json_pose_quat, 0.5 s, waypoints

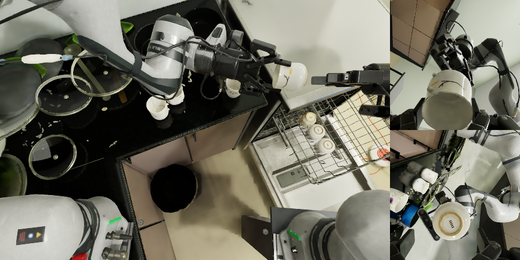R 384 -268 228, 1 100 -8, -46 7 88, 89. L 383 -182 233, -30 -95 9, 50 -8 86, 66. Camera 66 -2 718, 32 6 -94, 7 -100 -4
{"right": {"position": [0.384, -0.268, 0.228], "rotation": [0.164, -0.174, 0.714, 0.658], "gripper": 0.089}, "left": {"position": [0.383, -0.182, 0.233], "rotation": [0.674, 0.671, 0.075, -0.298], "gripper": 0.066}}

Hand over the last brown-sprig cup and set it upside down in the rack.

{"right": {"position": [0.397, -0.274, 0.233], "rotation": [0.185, -0.176, 0.700, 0.667]}, "left": {"position": [0.397, -0.179, 0.227], "rotation": [0.687, 0.663, 0.083, -0.285], "gripper": 0.026}}
